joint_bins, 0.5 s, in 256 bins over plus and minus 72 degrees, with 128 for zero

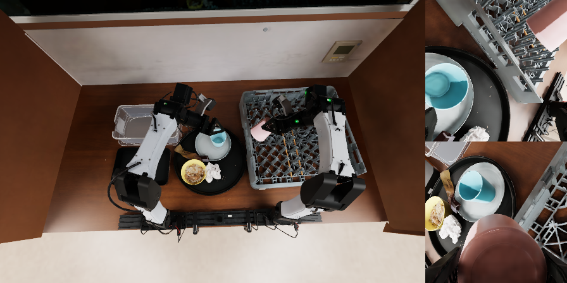R joints -12 99 95 -80 -42 -37, 351 -206 234, 22 64 -74, 53 -71 -46, 63. L joints -17 105 98 -63 43 7, 351 14 234, 2 -73 -68, -55 -57 61, 95. Camera 35 25 895, 36 0 -93, -4 -100 -1

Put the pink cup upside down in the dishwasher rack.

127 124 129 131 151 108 60 117 137 149 112 101 146 255
